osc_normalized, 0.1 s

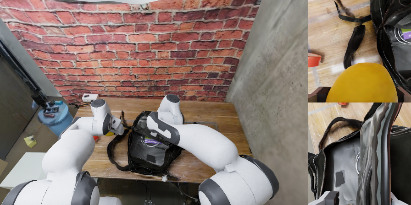R 457 -20 307, 0 24 -97, 92 -37 -9, 46. L 427 280 275, -1 -1 -100, -30 -95 1, 65. Camera -47 -3 1146, 64 1 -77, 3 -100 1

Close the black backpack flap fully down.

[-0.068, 0.036, -0.013, -0.074, -0.085, -0.018, -0.16, 0.003, 0.000, -0.001, 0.001, -0.008, 0.000, -0.56]
